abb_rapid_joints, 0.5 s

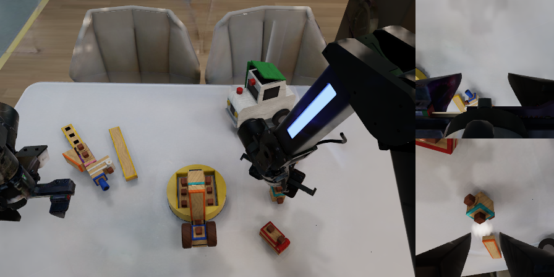R joints 19 130 61 -5 27 59, 385 -186 71, 34 -32 -88, 68 74 -1, 36. L joints 7 104 56 -40 0 12, 295 304 177, 1 0 -100, 3 100 0, 77. Camera 5 27 702, 64 -7 -76, -11 -99 0
T_ROB_R: MoveAbsJ [19.4,130.0,61.0,-4.5,26.8,58.7], vmax, fine, tool0;
T_ROB_R: g_MoveTo 35.6;
T_ROB_L: MoveAbsJ [7.5,104.4,56.3,-39.6,0.2,11.7], vmax, fine, tool0;
T_ROB_L: g_MoveTo 77.5;

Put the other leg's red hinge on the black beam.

T_ROB_R: MoveAbsJ [9.3,134.4,80.4,-23.7,17.8,44.6], vmax, fine, tool0;
T_ROB_R: g_MoveTo 44.2;
T_ROB_L: g_MoveTo 77.8;
